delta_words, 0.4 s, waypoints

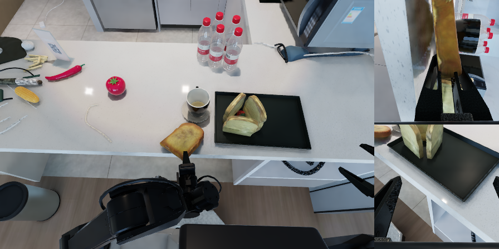R 451 508 150, -59 26 76, 79 0 61, 101. L -6 647 207, -9 24 97, -2 -97 24, 11. Camera 693, 0 89 45, 100 0 0

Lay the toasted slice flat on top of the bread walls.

R right 0 open 1 L right 1 up 42 near 2 tipaway 2 cw 1 close 3
